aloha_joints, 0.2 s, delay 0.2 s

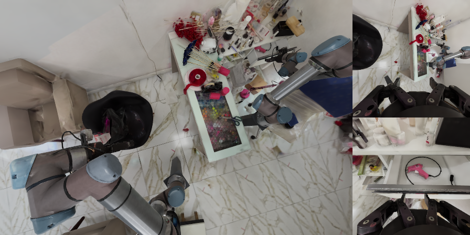R joints 18 -52 123 -180 -66 131, 400 -936 -60, 47 -15 -87, -31 -95 0, 60. L joints 87 -85 59 -52 -123 203, 439 437 534, -21 -53 -82, -31 -76 58, 88. Camera 361 221 1114, 8 -6 -99, -58 -81 0
[1.515, -1.480, 1.023, -0.902, -2.154, 3.541, 1.00, 0.314, -0.906, 2.146, -3.141, -1.152, 2.280, 0.68]

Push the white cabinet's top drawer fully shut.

[1.515, -1.480, 1.023, -0.902, -2.154, 3.541, 1.00, 0.371, -0.870, 2.059, -3.114, -1.171, 2.336, 0.69]
